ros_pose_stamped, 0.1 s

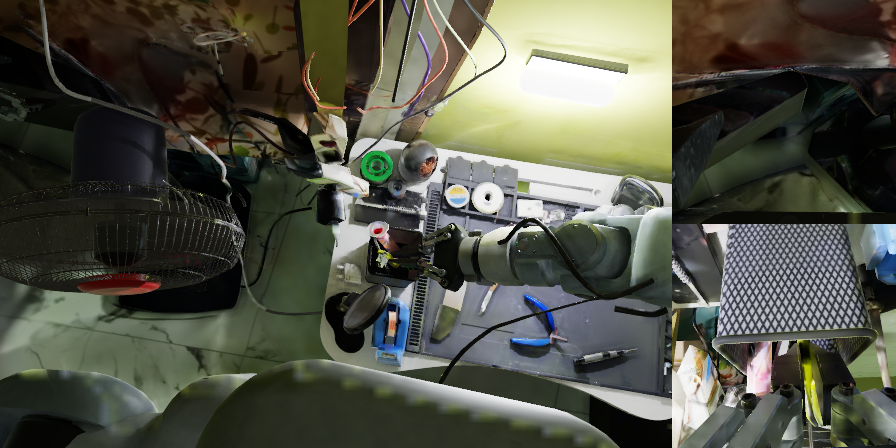R 288 -14 90, -4 74 -67, -100 -6 0, 8. L 424 564 161, 50 -30 -82, -51 -86 0, 101. Camera 107 36 974, 23 5 -97, 21 -98 0
right_pose: {position: {x: 0.2876, y: -0.0142, z: 0.0900}, orientation: {x: -0.665, y: 0.626, z: 0.295, w: 0.282}}
right_gripper: {position: 0.0082}
left_pose: {position: {x: 0.4237, y: 0.5640, z: 0.1610}, orientation: {x: 0.920, y: -0.250, z: 0.292, w: 0.081}}
left_gripper: {position: 0.1014}

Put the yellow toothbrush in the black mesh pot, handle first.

right_pose: {position: {x: 0.2879, y: -0.0131, z: 0.0847}, orientation: {x: -0.667, y: 0.627, z: 0.289, w: 0.278}}
right_gripper: {position: 0.0000}
